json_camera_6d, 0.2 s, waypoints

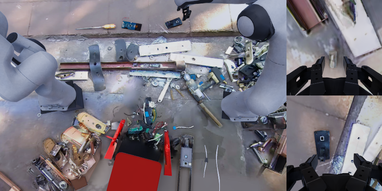R 243 -519 1082, 0 25 97, 36 90 -23, 73. L -681 -216 1193, 0 25 97, -48 85 -22, 39. Camera 1141, 0 -25 -97
{"right": {"position": [0.243, -0.519, 1.082], "rotation": [0.934, -0.345, 0.087, 0.356, 0.904, -0.235], "gripper": 0.073}, "left": {"position": [-0.681, -0.216, 1.193], "rotation": [0.876, 0.469, -0.117, -0.483, 0.848, -0.220], "gripper": 0.039}}

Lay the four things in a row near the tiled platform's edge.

{"right": {"position": [0.243, -0.518, 1.083], "rotation": [0.934, -0.345, 0.087, 0.356, 0.904, -0.235], "gripper": 0.073}, "left": {"position": [-0.682, -0.217, 1.205], "rotation": [0.874, 0.472, -0.116, -0.486, 0.848, -0.213], "gripper": 0.039}}
